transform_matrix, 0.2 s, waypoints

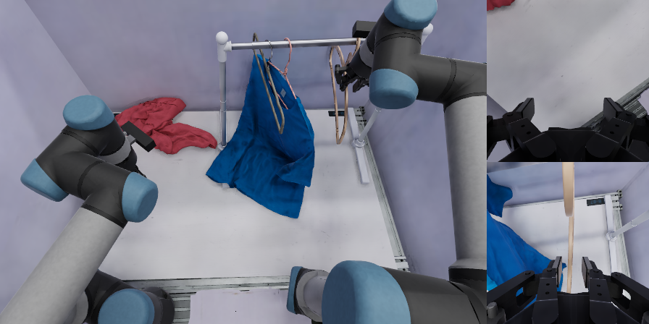R 533 -296 424, 30 -5 -95, -14 -99 0, 26. L 325 304 289, -4 2 -100, -66 -75 2, 85. Camera 10 26 976, 47 -3 -88, -4 -100 1
right matrix: 0.943 -0.142 0.301 0.533 -0.135 -0.990 -0.046 -0.296 0.305 0.003 -0.952 0.424; gripper: 0.026
left matrix: 0.752 -0.658 -0.044 0.325 -0.658 -0.753 0.015 0.304 -0.043 0.018 -0.999 0.289; gripper: 0.085

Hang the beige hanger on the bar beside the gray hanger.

right matrix: 0.946 -0.143 0.292 0.538 -0.136 -0.990 -0.044 -0.295 0.295 0.002 -0.956 0.407; gripper: 0.023
